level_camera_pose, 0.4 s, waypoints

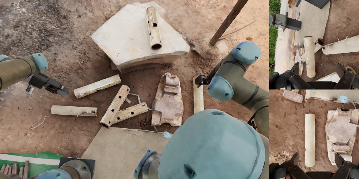R 341 752 274, 0 100 0, -100 0 8, 87. L -376 799 259, 78 54 -31, -56 83 5, 87. Camera 796, -2 94 33, 100 2 0
R585688319500600500400500508087 L406700315578554469444583505087

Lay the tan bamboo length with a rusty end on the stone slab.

R573654324500600500400500509088 L443708311555571456425565512087
